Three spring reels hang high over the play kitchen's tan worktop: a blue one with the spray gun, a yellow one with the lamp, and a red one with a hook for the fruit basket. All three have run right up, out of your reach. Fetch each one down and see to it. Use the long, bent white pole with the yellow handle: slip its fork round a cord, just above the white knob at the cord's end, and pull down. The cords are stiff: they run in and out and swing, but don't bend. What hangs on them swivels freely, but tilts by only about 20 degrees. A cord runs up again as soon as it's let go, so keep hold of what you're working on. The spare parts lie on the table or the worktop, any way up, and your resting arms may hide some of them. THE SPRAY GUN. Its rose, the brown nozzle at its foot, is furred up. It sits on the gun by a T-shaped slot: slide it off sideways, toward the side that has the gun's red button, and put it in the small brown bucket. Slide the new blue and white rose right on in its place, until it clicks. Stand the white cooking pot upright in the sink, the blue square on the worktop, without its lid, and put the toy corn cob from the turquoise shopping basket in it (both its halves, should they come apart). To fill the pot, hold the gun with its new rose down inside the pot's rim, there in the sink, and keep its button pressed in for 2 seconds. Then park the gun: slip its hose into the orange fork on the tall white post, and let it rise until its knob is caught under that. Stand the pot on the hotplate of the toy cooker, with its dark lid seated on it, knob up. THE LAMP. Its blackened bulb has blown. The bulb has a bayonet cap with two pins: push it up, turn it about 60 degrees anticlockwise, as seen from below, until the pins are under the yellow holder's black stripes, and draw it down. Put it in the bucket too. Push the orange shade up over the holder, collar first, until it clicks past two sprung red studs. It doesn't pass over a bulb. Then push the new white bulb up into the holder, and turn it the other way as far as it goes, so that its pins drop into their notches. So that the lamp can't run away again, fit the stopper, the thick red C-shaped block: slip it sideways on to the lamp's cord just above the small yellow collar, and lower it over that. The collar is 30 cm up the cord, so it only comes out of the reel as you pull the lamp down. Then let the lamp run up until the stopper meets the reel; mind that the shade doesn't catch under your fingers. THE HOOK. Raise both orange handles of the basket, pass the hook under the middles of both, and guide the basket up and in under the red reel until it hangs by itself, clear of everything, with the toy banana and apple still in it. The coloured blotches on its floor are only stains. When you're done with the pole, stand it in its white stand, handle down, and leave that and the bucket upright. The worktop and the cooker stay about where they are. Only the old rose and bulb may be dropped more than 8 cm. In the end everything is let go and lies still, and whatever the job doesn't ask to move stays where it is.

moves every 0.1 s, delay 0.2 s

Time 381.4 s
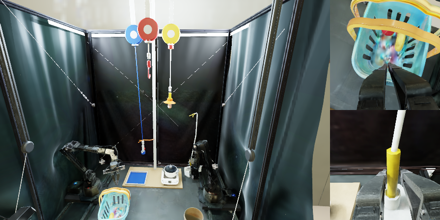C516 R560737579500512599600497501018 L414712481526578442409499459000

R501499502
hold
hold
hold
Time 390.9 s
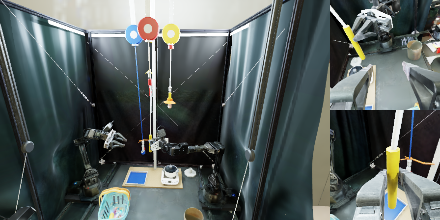C516 R470643515432502573573498568018 L433633487596527504499517401048

R499537496 L508473503500492492500
R499539496501501497490 L509473504500491493500
R498545495500501497490 L511469506499490492500
R498553494500501496490 L513465509499488490500
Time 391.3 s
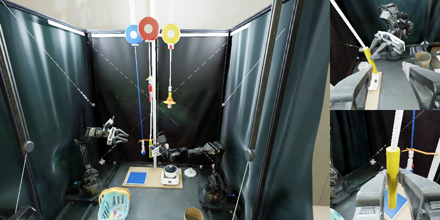C516 R471653513432503573573499568018 L437625489597520515512514402048

R498542496501501496490 L509474507500491492500
R499542497501501496490 L511475511499490492500
R499546495501501497490 L514472514499488492500
R499554495500501497490 L517470516498486491500
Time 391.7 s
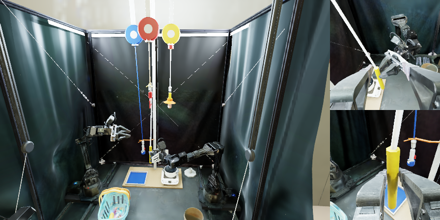C516 R471664511432504573573500568018 L442617489596514525523511403048

R500541496501501497490 L511477512499490493500
R500541497501501496490 L513482515499490492500
R500546497501501497490 L518485518499489491500
R500553496501501497490 L523485522499486490500
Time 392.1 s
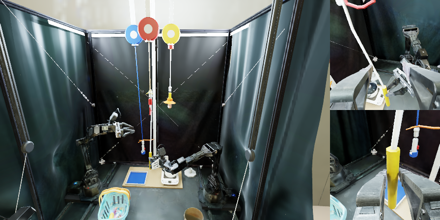C516 R470676509432505573573501568018 L448611492593508536536507407048

R501541497501501497490 L515487517500490492500
R502541498501501496490 L505490510501495495500
R502546497501501497490 L498490506501498497500
R502550496501501497490 L496490504501499497500
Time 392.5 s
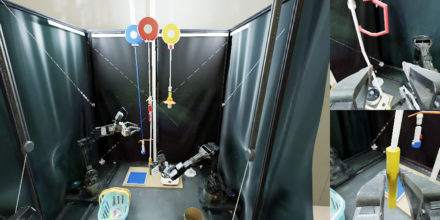C516 R470687508431506573573502569018 L455609496588503547547502412048

R503541498501501497490 L496491504501499497500
R503536499501501497490 L497492504
R503533500501502497490 L497493504
R504532500501502497490 L497495503
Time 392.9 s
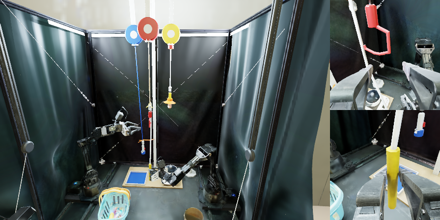C516 R470698506431507572573503569018 L456608497588502547547502412048

R504528500501501497490 L497497502
R504525500502501497490 L497498502
R504523501502501497490
R504521501502501497490
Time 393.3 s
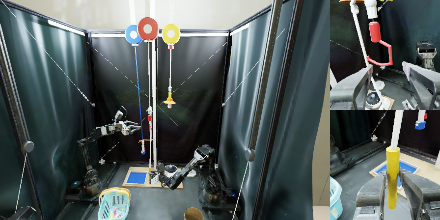C516 R469705505432507573573503568018 L455607497588500548548502412048

R504521501501501497490
R504520502
R505520502502501498490
R505518502502501498490
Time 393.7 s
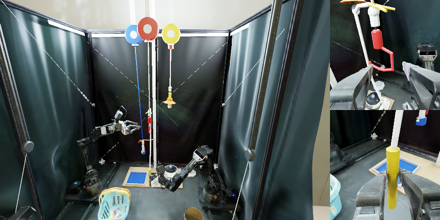C516 R469708505432508573573503568018 L455606498588500548548501412048

R505514503502501497490
R504511502501501497490
R504511503501501497490
R504511503502501498490
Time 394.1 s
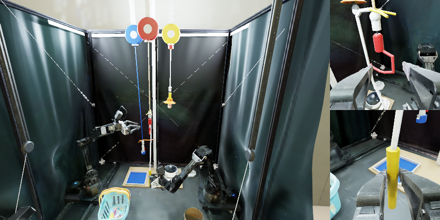C516 R469710504432507572573503568018 L455606498588500548548501412048

R504510503502501498490
R504509503
R503506502
R501503501
hold
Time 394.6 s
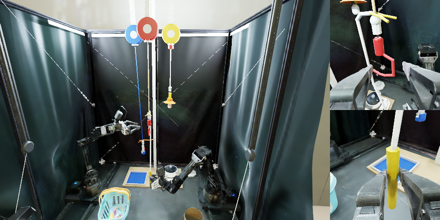C516 R470712505432508573573501568018 L455606498588500548548502412048

hold
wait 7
L495496503499507500500
L490492507499514500500
L486492516499518499500
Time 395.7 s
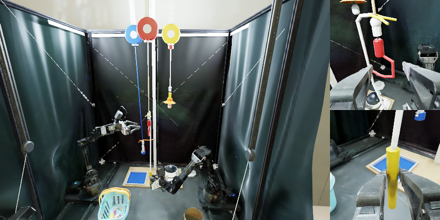C516 R471713505432508573573501568018 L455607497589500546546501411048

L485496522499519499500
L488501521499517499500
L491503518498515499500
L497504510498510500500
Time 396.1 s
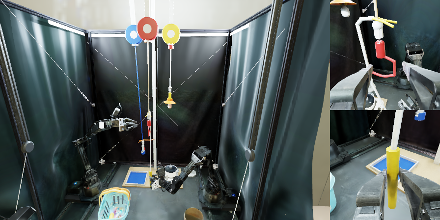C516 R471713505432508573573501568018 L450604502596500527527500404048

L498503509498508500500
L500504507499509500500
L501503508499506500500
L501502508498505500500
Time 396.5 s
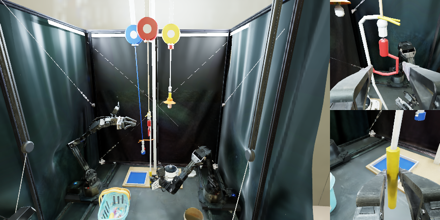C516 R471713505432508573573501568018 L448605507599500513513499401048

L502504505499506500500
L502504507499505500500
L504502507498505500500
L507503505498507500500
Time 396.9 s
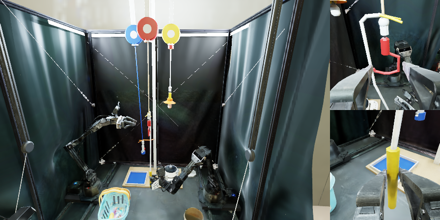C516 R471713505432508573573501568018 L448606510600500507507499400048

L508502505498506500500
L507502504498503500500
L505501501
L504501500
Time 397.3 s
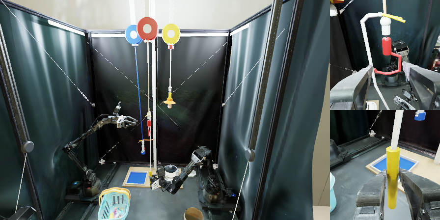C516 R471713505432508573573501568018 L448606512600500500500498400048

L504501501
L504501501
L503500502
L501499502
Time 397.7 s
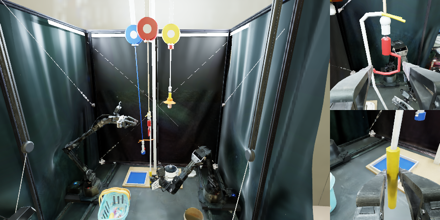C516 R471713505432508573573501568018 L449607511600500499499497400048

hold
L499497500
hold
hold
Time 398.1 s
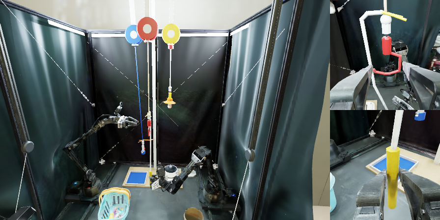C516 R471713505432508573573501568018 L450607512600501499499497400048

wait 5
L515500499
L530500499500502501500
L534499498
L531499497
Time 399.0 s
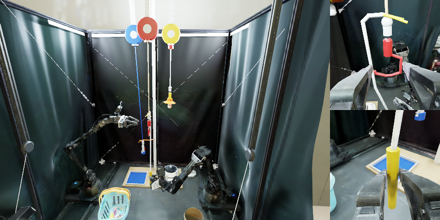C516 R471713505432508573573501568018 L452606512600501500500497400048

L527497496
L523497495
L519497496
L514496496
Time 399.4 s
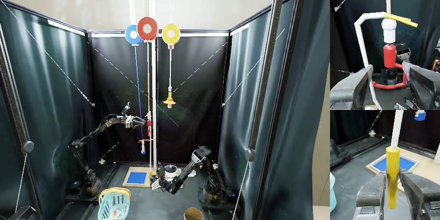C516 R471713505432508573573501568018 L464607512600502499499498400048

L510497496
L506496495
L505496495
L506496496
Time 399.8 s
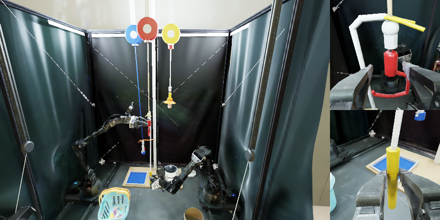C516 R471713505432508573573501568018 L469607512600502499499498400048

L506496496
L506496496
L504497496
L501496496
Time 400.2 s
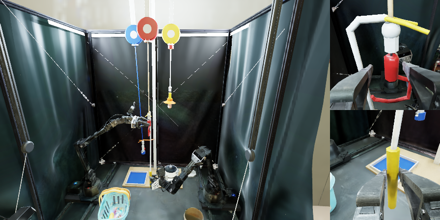C516 R471713505432508573573501568018 L472607512600502499499498400048

L499496496
L498496495500501500460
L497496495500501500460
L497496495500501499466
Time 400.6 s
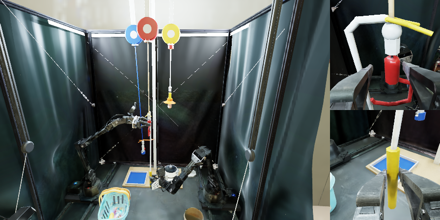C516 R471713505432508573573501568018 L474607512600502499499498400041

L497497497500501499481
L497497497500501499481
L497497497500501499481
L498499499
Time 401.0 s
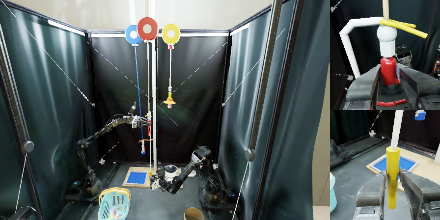C516 R471713505432508573573501568018 L474607511600502499499498400020

L497498499
L497498499
L498498500
L499498500
